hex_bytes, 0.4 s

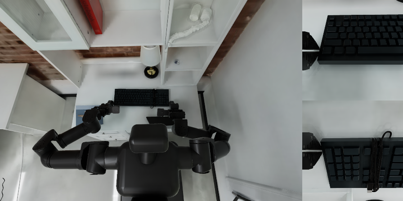R 145 1144 400, -3 83 56, 2 -56 83, 3. L -328 1144 408, 3 79 61, -1 61 -79, 3. Camera 1154, -1 94 35, 100 1 0

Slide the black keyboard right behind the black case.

57B78B79285E8377BDF77A928D378F7DC7D07BBF69
